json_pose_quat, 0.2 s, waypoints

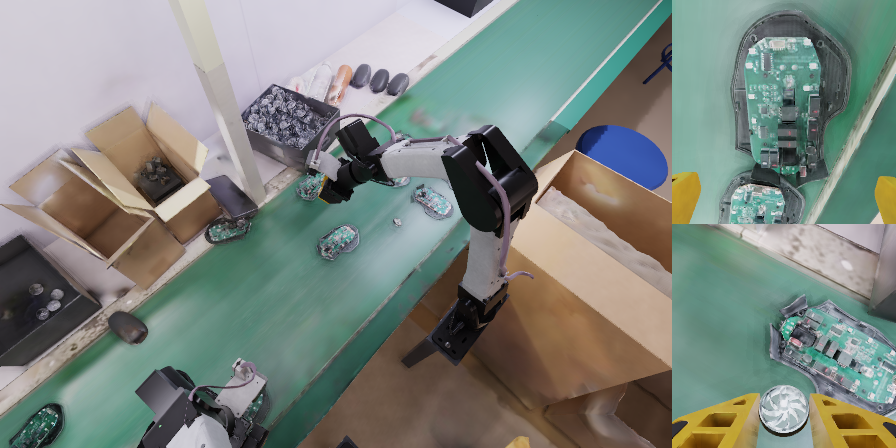R 452 -225 63, 55 31 -77, 50 -86 2, 24. L 207 261 59, -1 0 -100, -96 -27 1, 90. Camera 80 115 811, 33 -34 -88, -72 -70 0
{"right": {"position": [0.452, -0.225, 0.063], "rotation": [0.080, -0.909, -0.247, -0.327], "gripper": 0.024}, "left": {"position": [0.207, 0.261, 0.059], "rotation": [0.003, 0.796, -0.605, -0.004], "gripper": 0.090}}

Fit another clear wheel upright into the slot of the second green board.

{"right": {"position": [0.438, -0.249, 0.078], "rotation": [0.021, -0.944, -0.147, -0.295], "gripper": 0.019}, "left": {"gripper": 0.089}}
